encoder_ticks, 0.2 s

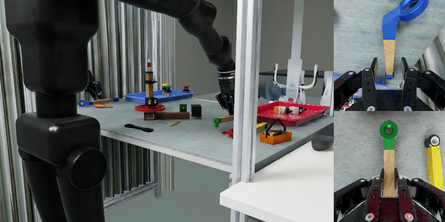R joints -69 -27 111 -44 -27 15 37, 525 -314 38, 25 -3 -97, -10 -100 1, 19. L joints -72 45 -139 -51 -139 6 4, 466 497 46, 52 7 -85, -13 99 0, 44. Camera -503 -952 289, 71 68 -19, 69 -72 -1
1262,1741,3307,1545,1738,2220,2468,19,1229,2556,462,1473,464,2111,2094,44

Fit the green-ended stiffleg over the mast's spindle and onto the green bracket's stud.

1234,1714,3309,1497,1739,2241,2474,0,1229,2556,462,1473,464,2111,2094,44
